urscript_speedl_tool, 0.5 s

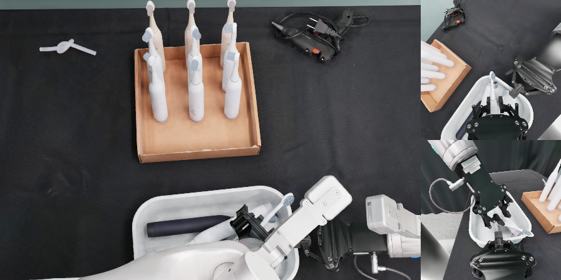R 125 902 199, -96 29 2, 3 1 100, 0. L 78 888 214, 20 84 50, 69 24 -69, 19. Camera 978, 0 93 37, 100 0 0

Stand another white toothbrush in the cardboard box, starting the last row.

speedl(in_tool([0.000, 0.000, 0.000, 0.00, 0.00, 0.00]), a=5) # right
rq_move(255) # right
speedl(in_tool([-0.008, -0.008, 0.028, -0.06, -0.11, -0.02]), a=5) # left
rq_move(158) # left
